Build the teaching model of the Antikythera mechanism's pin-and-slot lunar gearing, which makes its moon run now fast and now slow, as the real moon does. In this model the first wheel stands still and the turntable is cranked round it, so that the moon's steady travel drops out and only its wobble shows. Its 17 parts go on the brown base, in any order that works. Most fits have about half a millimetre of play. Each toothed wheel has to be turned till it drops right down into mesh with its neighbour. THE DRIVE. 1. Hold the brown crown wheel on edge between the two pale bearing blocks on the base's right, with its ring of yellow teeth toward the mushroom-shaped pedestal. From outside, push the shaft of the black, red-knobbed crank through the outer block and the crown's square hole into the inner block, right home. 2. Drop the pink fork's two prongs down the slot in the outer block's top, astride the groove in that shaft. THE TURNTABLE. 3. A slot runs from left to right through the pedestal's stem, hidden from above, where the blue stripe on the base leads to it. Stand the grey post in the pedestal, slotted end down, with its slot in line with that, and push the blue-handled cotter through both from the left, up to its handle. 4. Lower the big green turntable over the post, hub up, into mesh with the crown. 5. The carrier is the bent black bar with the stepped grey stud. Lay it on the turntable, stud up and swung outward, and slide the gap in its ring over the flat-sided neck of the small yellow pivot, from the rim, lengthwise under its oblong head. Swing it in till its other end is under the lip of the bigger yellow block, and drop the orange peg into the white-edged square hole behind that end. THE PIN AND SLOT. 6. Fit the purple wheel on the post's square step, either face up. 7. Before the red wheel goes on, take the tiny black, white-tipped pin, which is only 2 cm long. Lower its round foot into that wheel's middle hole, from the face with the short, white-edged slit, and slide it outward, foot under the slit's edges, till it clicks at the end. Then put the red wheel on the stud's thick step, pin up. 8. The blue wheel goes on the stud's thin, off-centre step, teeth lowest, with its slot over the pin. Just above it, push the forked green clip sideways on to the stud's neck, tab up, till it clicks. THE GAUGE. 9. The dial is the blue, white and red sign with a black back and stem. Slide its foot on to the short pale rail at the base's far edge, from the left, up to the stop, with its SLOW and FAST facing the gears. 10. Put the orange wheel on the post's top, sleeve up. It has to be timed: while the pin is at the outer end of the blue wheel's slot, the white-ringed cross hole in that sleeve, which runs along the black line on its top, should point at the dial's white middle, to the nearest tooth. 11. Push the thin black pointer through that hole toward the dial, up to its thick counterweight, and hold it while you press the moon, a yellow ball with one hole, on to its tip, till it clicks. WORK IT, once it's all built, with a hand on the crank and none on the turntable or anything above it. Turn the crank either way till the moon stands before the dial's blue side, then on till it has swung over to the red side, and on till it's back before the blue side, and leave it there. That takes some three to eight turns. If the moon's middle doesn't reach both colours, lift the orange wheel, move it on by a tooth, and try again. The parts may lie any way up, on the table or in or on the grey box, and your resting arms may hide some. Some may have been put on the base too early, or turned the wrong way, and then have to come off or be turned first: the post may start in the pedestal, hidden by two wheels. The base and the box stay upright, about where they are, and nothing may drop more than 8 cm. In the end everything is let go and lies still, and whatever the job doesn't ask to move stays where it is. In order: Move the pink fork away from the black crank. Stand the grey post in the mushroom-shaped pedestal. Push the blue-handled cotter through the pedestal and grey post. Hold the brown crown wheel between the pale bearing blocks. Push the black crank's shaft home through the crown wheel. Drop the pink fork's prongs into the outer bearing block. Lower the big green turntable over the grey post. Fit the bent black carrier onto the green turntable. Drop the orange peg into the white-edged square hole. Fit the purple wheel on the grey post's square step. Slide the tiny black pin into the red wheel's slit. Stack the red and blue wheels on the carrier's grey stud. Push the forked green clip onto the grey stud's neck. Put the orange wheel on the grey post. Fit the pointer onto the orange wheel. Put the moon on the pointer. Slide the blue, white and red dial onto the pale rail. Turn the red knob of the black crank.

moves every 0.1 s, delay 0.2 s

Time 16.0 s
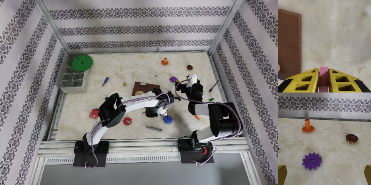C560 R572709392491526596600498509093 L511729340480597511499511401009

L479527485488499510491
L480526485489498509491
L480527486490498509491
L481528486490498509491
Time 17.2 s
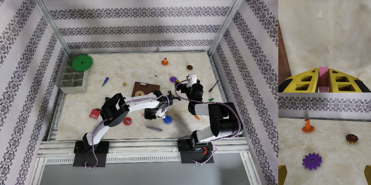C560 R572709392491526596600498509093 L509735338476597508497507400009

L487517491493498505491
L491510494495498503491
L496503497497499501491
L498500498
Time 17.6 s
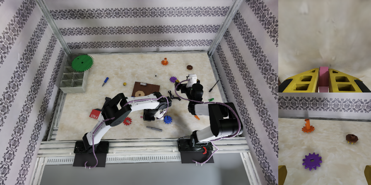C560 R572709392491526596600498509093 L506740336472596501499501400009

L498500498
L499500498
L498500498
L498500498
L498500498
L498500498
L499500498
L498500498
L498500498
L499500499499500500514
L500500500500500500510
L500500500500500500508
hold
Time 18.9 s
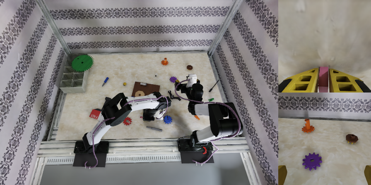C560 R572709392491526596600498509093 L506740336472596500499500400020

L501491499500500501500
L501482497
L506474497
L510467499501500500500
L508472498
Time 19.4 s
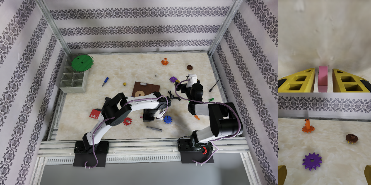C560 R572709392491526596600498509093 L507738336472596500499500400019

L501482496
L496489494499500504500
L497490495
L499490496
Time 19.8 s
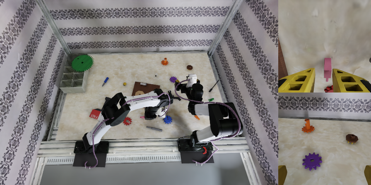C560 R572709392491526596600498509093 L509734337474596501499500400019

L500491497
L501493497
L500496497
L500498497
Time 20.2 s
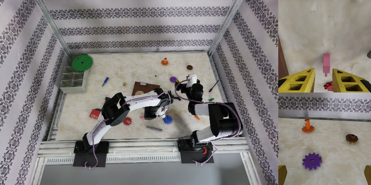C560 R572709392491526596600498509093 L509731337473596500499500400019

hold
hold
hold
hold
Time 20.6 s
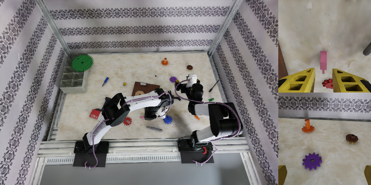C560 R572709392491527596600498509093 L509731336471596500499499400019

hold
L505498499499500492508
L510496497496500485508
L513491495494500477505
L517481494494500470500
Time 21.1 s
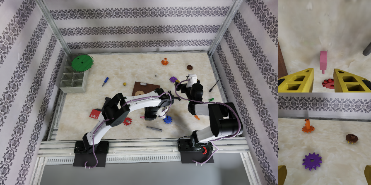C560 R572709392491527596600498509093 L508732335472596498500498400026

L522472497496501465500
L525470500497502462500
L526476499497503462500
L526481499497505462500
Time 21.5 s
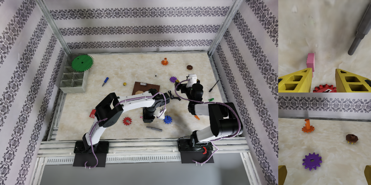C560 R572709392491527596600498509093 L510728330496600491500491400027

L526485499498506462500
L527485499500507461500
L526485498501508460500
L526484499503508459500
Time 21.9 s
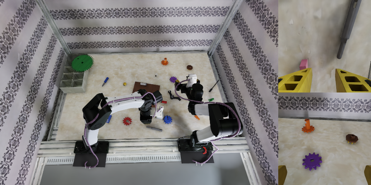C560 R572709392491527596600498509093 L510729326520597485495486401027

L523484498504509458500
L520484497506510457500
L518482498507509461500
L518479500508508466500
